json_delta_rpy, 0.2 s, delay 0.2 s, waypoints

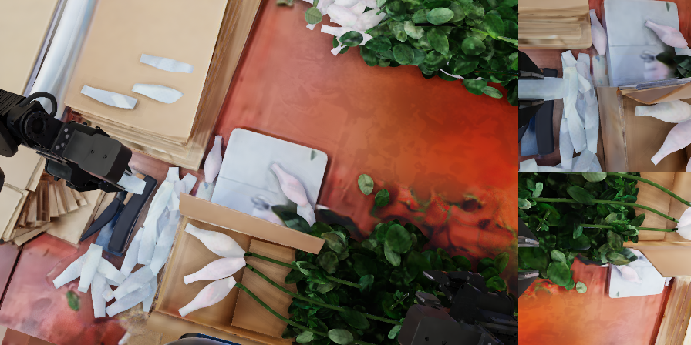R 259 -203 213, 33 37 -87, 94 -4 34, 24. L 299 271 127, -6 -42 -91, -99 14 1, 18. Camera 191 16 1002, 19 5 -98, 27 -96 0

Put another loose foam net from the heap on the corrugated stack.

{"right": {"position": {"x": -0.1, "y": 0.1, "z": -0.1}, "rotation": {"roll": 0.0, "pitch": -0.2, "yaw": -0.1}}, "left": {"position": {"x": 87.8, "y": 33.1, "z": 12.2}, "rotation": {"roll": 0.0, "pitch": -0.5, "yaw": 1.5}, "grip": 0.13}}
